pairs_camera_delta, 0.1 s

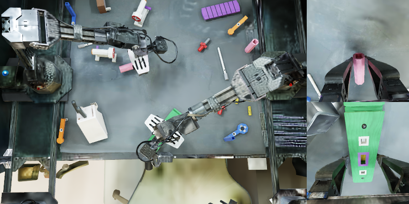R 47 112 1016, 4 13 99, -78 -62 11, 62. L -66 -156 1046, 0 20 98, 31 93 -19, 24. Camera 1039, -1 -18 -98

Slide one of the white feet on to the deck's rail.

R: position x=+0 y=+0 z=+0 rotation rx=-0.1 ry=-0.1 rz=+0.0 grip=+1 | L: position x=-8 y=+18 z=-6 rotation rx=+0.4 ry=-0.6 rz=-5.2 grip=-24
